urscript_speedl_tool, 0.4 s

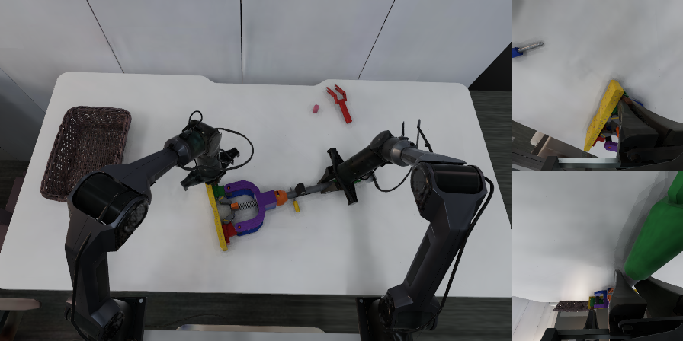R 220 882 348, -52 84 -13, 27 2 -96, 21. L -94 829 344, 1 100 -2, 79 1 61, 8. Camera 903, 2 91 41, 100 -3 0

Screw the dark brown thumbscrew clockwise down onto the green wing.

speedl(in_tool([0.000, 0.000, 0.000, 0.00, 0.00, 0.00]), a=5) # right
rq_move(255) # right
speedl(in_tool([0.000, 0.000, 0.000, 0.00, 0.01, 0.26]), a=5) # left
rq_move(243) # left
